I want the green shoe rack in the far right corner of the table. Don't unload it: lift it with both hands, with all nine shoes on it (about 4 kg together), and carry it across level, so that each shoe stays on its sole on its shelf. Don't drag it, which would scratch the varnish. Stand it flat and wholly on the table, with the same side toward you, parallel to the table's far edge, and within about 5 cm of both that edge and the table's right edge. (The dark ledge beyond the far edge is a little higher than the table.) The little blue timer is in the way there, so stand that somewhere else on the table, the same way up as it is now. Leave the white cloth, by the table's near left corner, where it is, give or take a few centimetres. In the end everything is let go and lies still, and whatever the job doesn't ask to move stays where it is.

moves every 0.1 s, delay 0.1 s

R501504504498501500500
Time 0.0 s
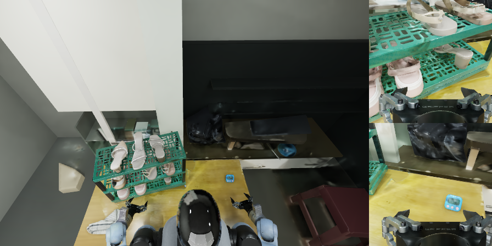C546 R592792355479558579596499526103e584753208 L424796351518561577597500476104e438754207

R503508508497502500500
R505516517494504500500e530508516
R508524523491507500500e570487520
R503517517494504499500
R502521513492503499500
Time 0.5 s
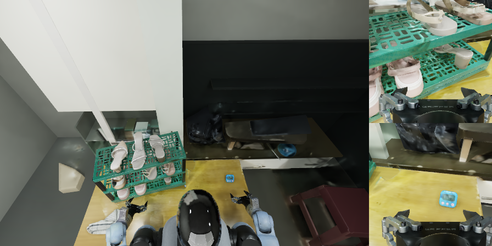C546 R595798362486564575598500518103e600752216 L424796351518561577597500476104e438754207

R506524520490506500500e581467540
R507528522489505498500e579469553
R507528522490505499500
R508528524490506499500
R509526525491506499500e533496557
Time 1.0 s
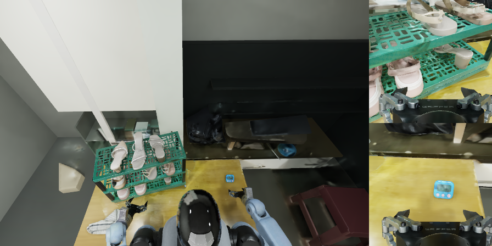C546 R597810372494576564600502507103e630743237 L424796351518561577597500476104e438754207

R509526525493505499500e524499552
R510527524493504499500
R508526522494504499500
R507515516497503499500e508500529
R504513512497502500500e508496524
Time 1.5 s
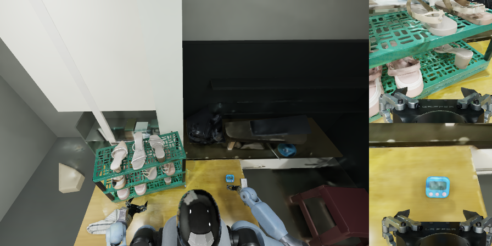C546 R600822384500584555600501499103e637745260 L424796351518561577597500476104e438754207

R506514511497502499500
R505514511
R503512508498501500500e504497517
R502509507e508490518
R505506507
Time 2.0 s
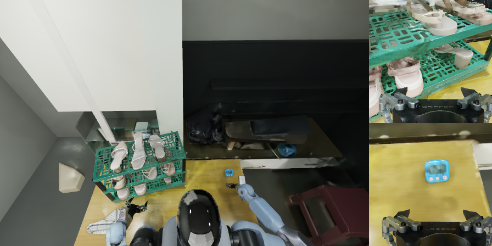C546 R600829388501586551600501497103e639745269 L424796351518561577597500476104e438754207

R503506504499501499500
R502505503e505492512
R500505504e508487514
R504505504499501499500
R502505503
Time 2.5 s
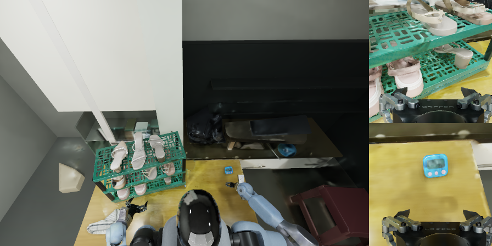C546 R601831391502586551600500496103e641742275 L424796351518561577597500476104e438754207

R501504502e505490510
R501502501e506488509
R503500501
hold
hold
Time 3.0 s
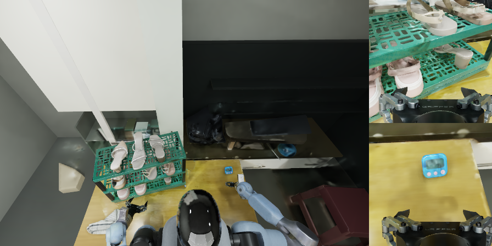C546 R602832392503586550600500495103e642740279 L424796351518561577597500476104e438754207

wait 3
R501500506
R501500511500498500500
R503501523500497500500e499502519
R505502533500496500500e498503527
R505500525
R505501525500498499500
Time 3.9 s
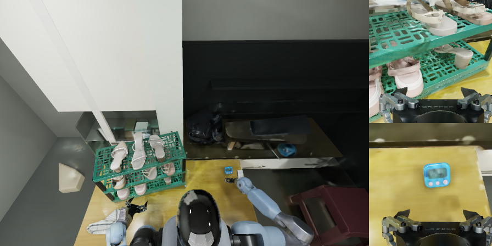C546 R602832401500586550600500499103e641741285 L424796351518561577597500476104e438754207

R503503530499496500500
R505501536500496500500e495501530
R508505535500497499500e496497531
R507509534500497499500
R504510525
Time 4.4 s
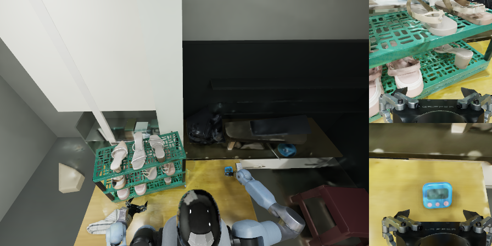C546 R602834417497586550600500506103e638743297 L424796351518561577597500476104e438754207

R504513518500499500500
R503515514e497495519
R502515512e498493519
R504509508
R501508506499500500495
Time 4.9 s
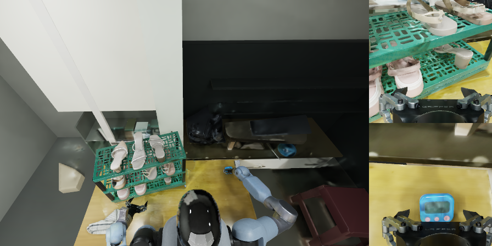C546 R603840425496586550600500508103e634744306 L424796351518561577597500476104e438754207

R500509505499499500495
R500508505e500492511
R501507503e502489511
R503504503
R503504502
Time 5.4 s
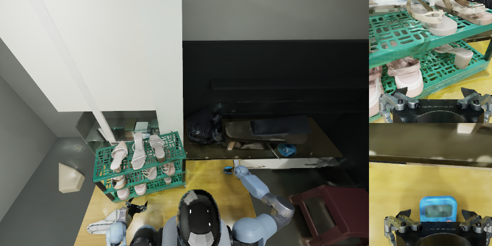C546 R603844428495587549600501509099e633742311 L424796351518561577597500476104e438754207

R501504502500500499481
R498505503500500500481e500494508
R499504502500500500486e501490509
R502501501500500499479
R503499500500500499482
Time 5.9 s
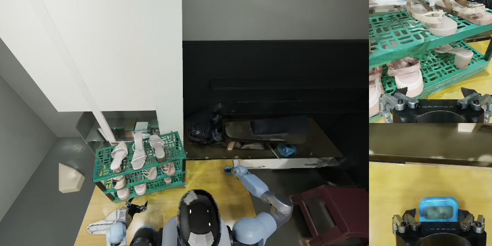C546 R602846429495587549600500509078e633740314 L424796351518561577597500476104e438754207

R502499500500500500485
R501500499500500500489
R501500500500500500489e502492504
R501500500500500500489e502492504
hold
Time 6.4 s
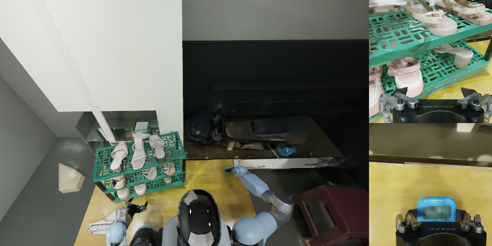C546 R603846429495587549600500509072e633739314 L424796351518561577597500476104e438754207

hold
hold
hold
hold
hold
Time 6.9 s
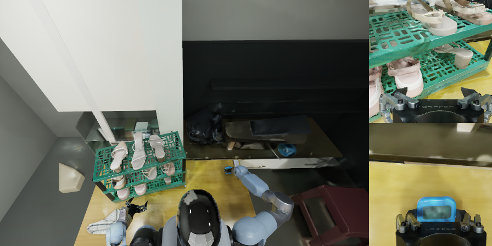C546 R603846428496587549600500509072e633738315 L424796351518561577597500476104e438754207

hold
hold
R499496499
R499492498
R496483494
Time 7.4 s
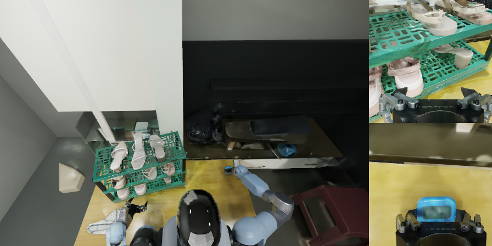C546 R603845428496587549600500509072e634737314 L424796351518561577597500476104e438754207

R492477491
R486477483
R481480475e513481486
R483488478e510483491
R483492477
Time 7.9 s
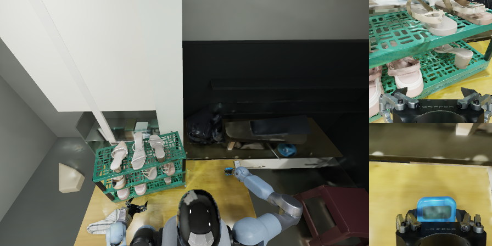C546 R600836420496587549600500508072e639731309 L424796351518561577597500476104e438754207

R481494472
R478497465
R483499477
R484499477
R484497473
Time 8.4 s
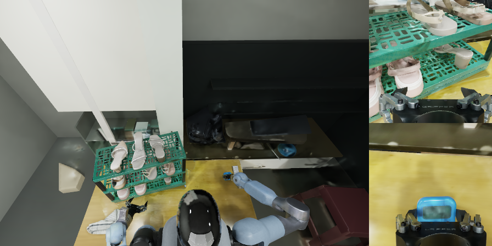C546 R594833408496587550600500508072e643727303 L424796351518561577597500476104e438754207

R479498465
R483499476
R484500476
R483500471
R479502463
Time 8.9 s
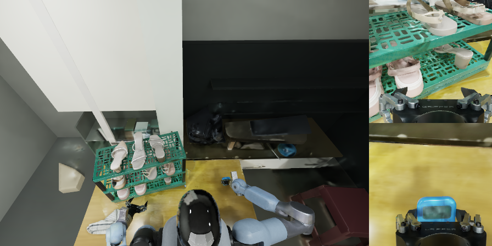C546 R588832395496586550600500508072e645725298 L424796351518561577597500476104e438754207

R484501475
R485502477
R484502473
R479505463
R485503475
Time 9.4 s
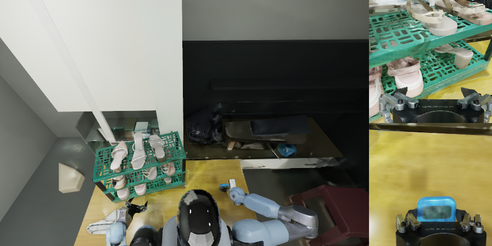C546 R582833381496587550600500508072e646723294 L424796351518561577597500476104e438754207

R485504476
R485505473
R481508466
R484511473e498511494
R487512480e497513495
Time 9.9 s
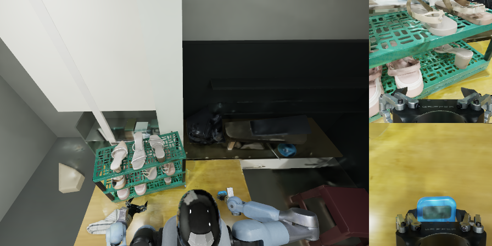C546 R576836368496587550600500508072e646724292 L424796351518561577597500476104e438754207

R489512484
R492508489
R494508492
R495509495
R497509497
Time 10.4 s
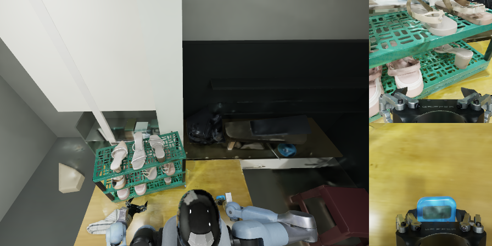C546 R572841362496587550600500509072e645728290 L424796351518561577597500476104e438754207

R498507497
R498506498
R497506498
R498506498
R498506498
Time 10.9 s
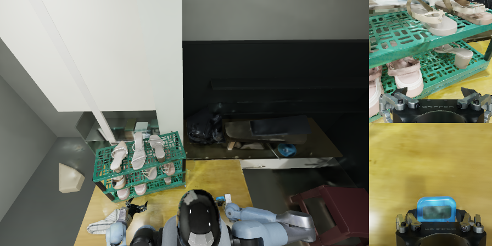C546 R572844361496587549600500508072e645730291 L424796351518561577597500476104e438754207

R498504499
R497502500
R498501500
R498500499
R498500499
R498500499
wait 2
R499500500500500500506 L497499500
L494498499501500500500
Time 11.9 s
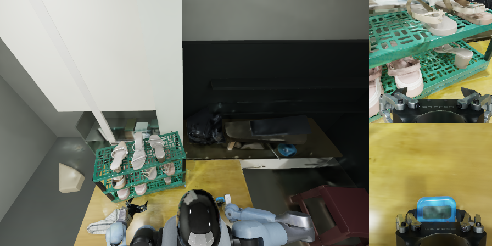C546 R572845361496587549600500509072e644731291 L424796351518561577597500476104e437753207

R500498499500500500514 L487495499503499499500e490484493
R500495497500500500512 L482494497505498499500e488480490
R501487493500500500520 L474496494504498500500
R502480489500500500513 L472495494505498499500
R497472493503499501509 L470492496506498499500
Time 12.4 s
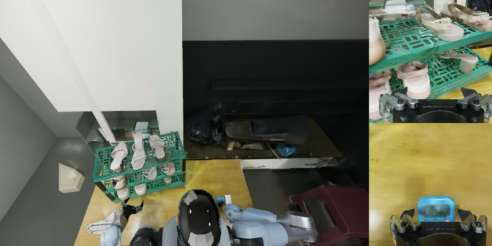C546 R572842359496587550600500509089e645729290 L417792350518555582597501478104e435748204

R493466499505498502500 L469493495506497499500e495489495
R489468511506497502500 L472493496505497499500e492487495
R486471521508496503500 L475497495503498500500
R486476522508496503500 L481496497504499500500
R489479523508497503500 L482495497504499499500
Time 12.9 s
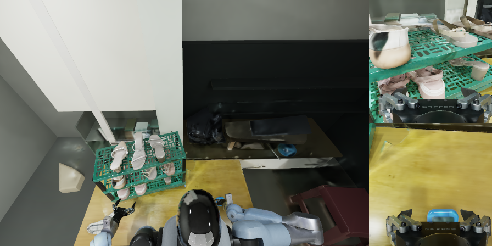C546 R567828362489581557599503514095e647722287 L404788348516546587598502481104e434745203

R487478527509497503500 L482494497504498499500e496495499
R487477529509496503500 L480494498504498500500e494493499
R490485520506497503500 L487498497
R492486521506498502500e499505498 L487498497502499499500
R489483525508497503500e498508499 L485495498504499499500
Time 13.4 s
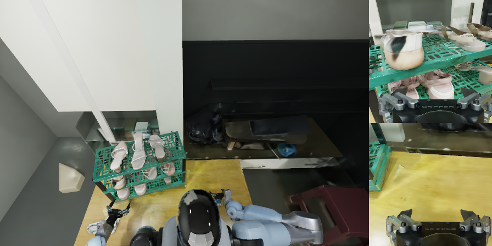C546 R560818373481572567598507520095e647722288 L397786347515540590599502483104e433744202

R487480528509496503500 L480495498504498499500
R494487518506498502500 L487496499e494495500
R492486520506497502500 L487496499503499500500e493494500
R489482525508496503500 L485496497503499500500
R487478530509496503500 L481496496503499499500
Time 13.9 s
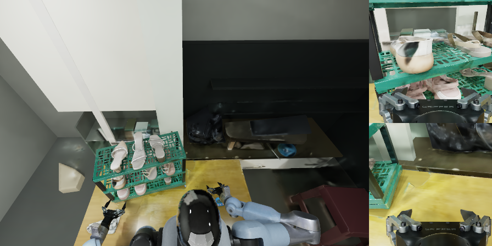C546 R553809384473562574596509528095e646725289 L390783346513534593599502485104e431743203

R493487520506498502500 L487496499
R493486520506498502500 L487495500503499500500
R489482524508497502500 L487492500505499499500
R487477530510496503500 L483491499505498499500
R493486520506498502500 L488494499503498500500e496498501
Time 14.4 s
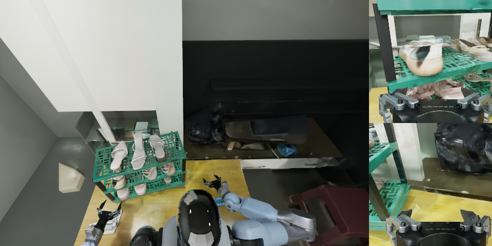C546 R546800395465550579593510535095e645729292 L383780345512529595599502487104e430745204

R494486520506498502500 L489492500503499500500e495497501
R488481523508496503500 L489491501504499499500
R486477528509496503500e494516506 L486489501505498499500
R493485519506498502500e495513503 L490492501504499499500
R492486517506498502495 L490490501504499499500
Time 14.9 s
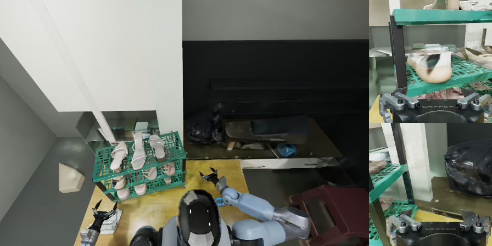C546 R539791405457537582590511542095e643733295 L377776345510522597599502489104e429746205

R488482521508497503495 L489487502505499499500
R484476526509496504500 L488485503506498500500
R492485518506498502500 L491490502504499500500
R492483518507498502500 L491490502504499499500e496500502
R487480520508496503500 L489487502505499499500
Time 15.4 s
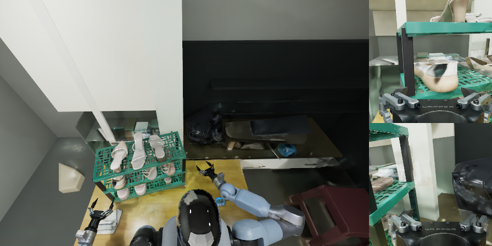C546 R532782413451525583587510549090e639739299 L373770346509514599600502491104e428748206

R485475525509496503500 L488486502505498499500
R493484518506498502500 L491490501503498500500
R491484518507498502492e491513507 L492490502504499500500
R488480521509497502492e488517510 L489487503505499499500
R485477524509496504494 L487485503505498499500
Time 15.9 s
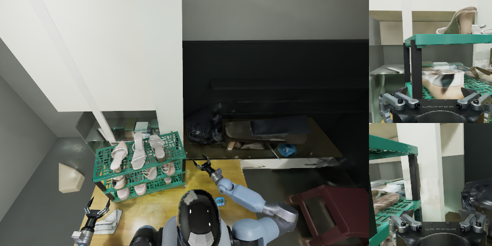C546 R524772422444510582583507556086e635744304 L368764346506506600600501494104e427749208

R493486518506498502500 L492489502504499500500
R493484519506498502500 L492489502504499499500
R488480521508497503500 L489487502505499499500
R486476524509497503500 L488486502505498499500
R492485518506498502500 L491490502504499500500
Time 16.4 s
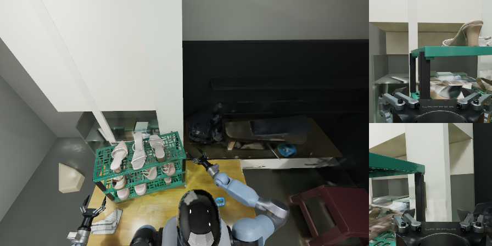C546 R516762430438496579578505562083e629749311 L363758347504498600600501496104e426752210

R495487516505498502493 L493491502503499500500
R494488515505498502493 L493492501503499499500
R494488514505499501495e488509508 L493492501503499499500
R496491512504499501500e490508506 L494494501503499500500
R498494509 L496494501
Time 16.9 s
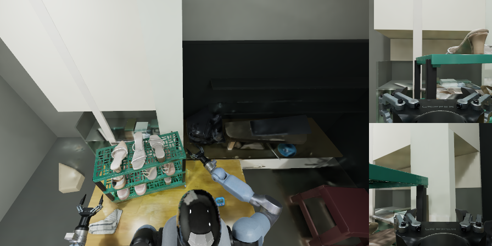C546 R510755436435486575575502566077e623753316 L360754348502493600600500498104e425754212

R499495508502500501500 L497496501
R499494507 L497496501501500500500
R499496506502500500500 L498497500
R499496506 L498497500502500499500
R499496506502499501500 L498496500
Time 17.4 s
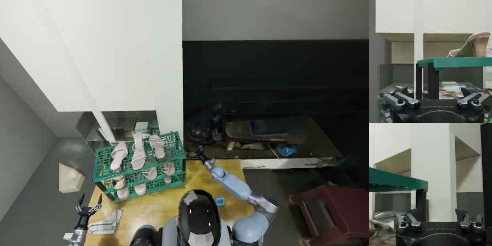C546 R509753439435483574575501566077e620754318 L359753348502491600600500498104e425754213

R499495505 L497497501
R501497505 L498498501
R501498504
R501500503
R502500502
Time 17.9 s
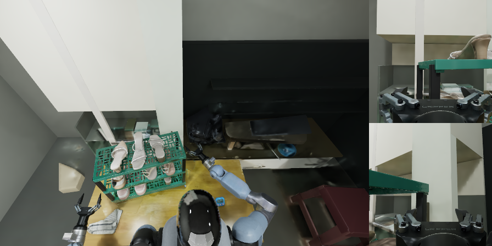C546 R508751440434481573574500567077e619755320 L358752348502490599600500498104e424755213

R502500502
R502500502
R501500502
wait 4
R495499501 L501500502500499500495
R490498503 L501499504500499500495
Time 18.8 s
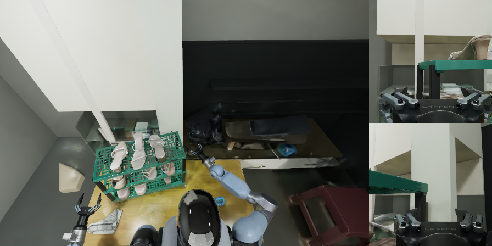C546 R508751441434481573574500567077e618755320 L358752348502490599600500498103e424755214

R480497506 L503499510500500500484
R472498508 L503499514500501500487
R467497510500500500495 L504498518500501500478
R467496512501500500495 L503498518500500500485
R472496514501500499488e474510515 L504497521500500501479
